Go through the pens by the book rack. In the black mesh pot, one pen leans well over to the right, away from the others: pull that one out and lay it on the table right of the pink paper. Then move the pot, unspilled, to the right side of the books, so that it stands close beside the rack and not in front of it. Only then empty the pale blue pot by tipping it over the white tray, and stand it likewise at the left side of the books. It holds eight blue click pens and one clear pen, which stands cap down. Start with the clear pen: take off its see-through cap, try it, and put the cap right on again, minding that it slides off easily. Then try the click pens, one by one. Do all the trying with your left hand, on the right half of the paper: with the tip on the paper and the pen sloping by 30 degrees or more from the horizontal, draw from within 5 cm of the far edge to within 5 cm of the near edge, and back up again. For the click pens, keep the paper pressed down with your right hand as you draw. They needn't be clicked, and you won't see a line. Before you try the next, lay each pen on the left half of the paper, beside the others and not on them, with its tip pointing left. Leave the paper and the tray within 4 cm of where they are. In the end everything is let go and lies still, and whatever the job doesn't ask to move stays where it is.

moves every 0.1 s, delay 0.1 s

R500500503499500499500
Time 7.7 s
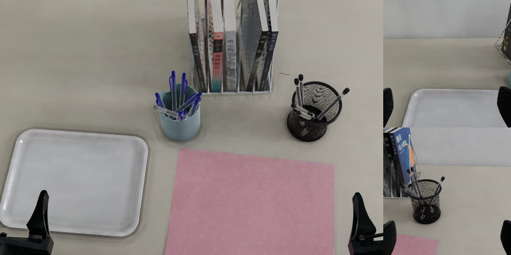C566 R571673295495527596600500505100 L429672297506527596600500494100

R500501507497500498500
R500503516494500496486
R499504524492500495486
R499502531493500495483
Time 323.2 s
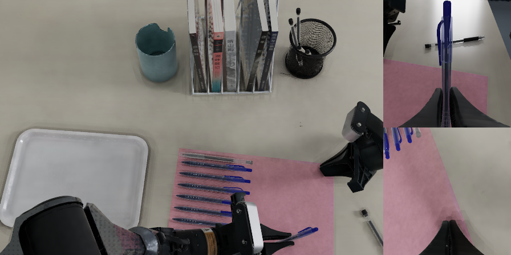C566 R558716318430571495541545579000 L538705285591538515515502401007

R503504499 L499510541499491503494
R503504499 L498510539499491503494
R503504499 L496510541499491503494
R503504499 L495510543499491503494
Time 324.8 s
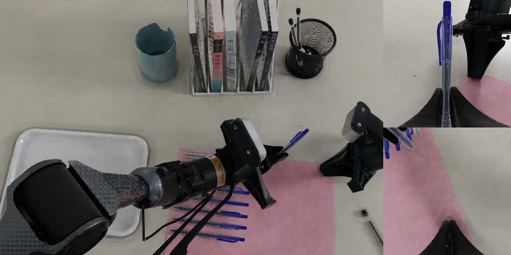C566 R558716318430571495541545579000 L538702322583541537540501409007

R503504500 L496495505
R503504499 L496499505
R503504499 L497500504
R503504500 L497499504
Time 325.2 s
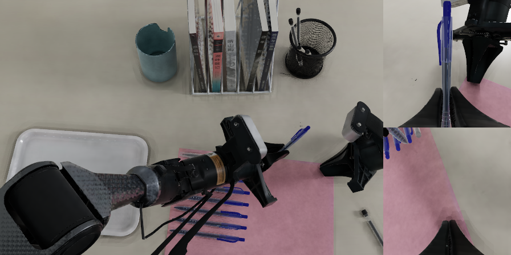C566 R558716318430571495541545579000 L538700322583541537540501408007

R503504499 L497499504
R503504499 L497499504
R503504500 L498500503
R503504499
R503504499
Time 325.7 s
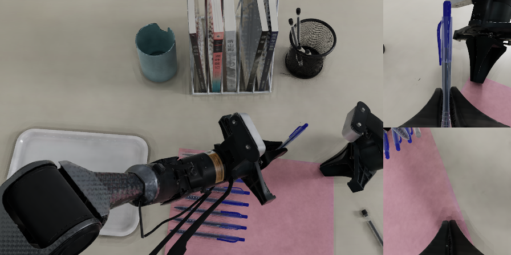C566 R558716318430571495541545579000 L537699323583541538541501409007

R503504500
R503504499
R503504499
R503504500 L498500496501500502494
R503504499 L495501493501500505494
R503504499 L488504485502500512494
R503504500 L482508479502500518494
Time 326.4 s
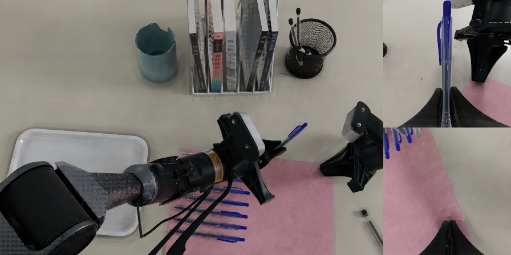C566 R558716318430571495541545579000 L536699323582543539541503409007

R503504499 L479510472502502522494
R503504499 L476511470501503524494
R503504500 L474512469500504524494
R503504500 L473513468500505524494
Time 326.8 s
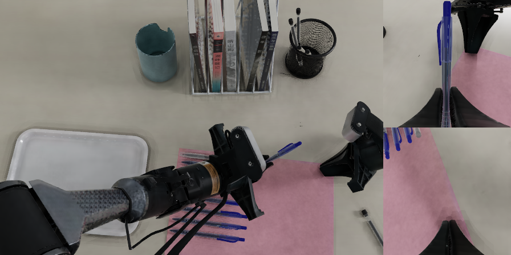C566 R558716318430571495541545579000 L529699316571559539537516409007

R503504499 L473513467498506524494
R503504499 L473513466498507525494
R503504500 L472512466496507524494
R503504500 L472511466496509524494
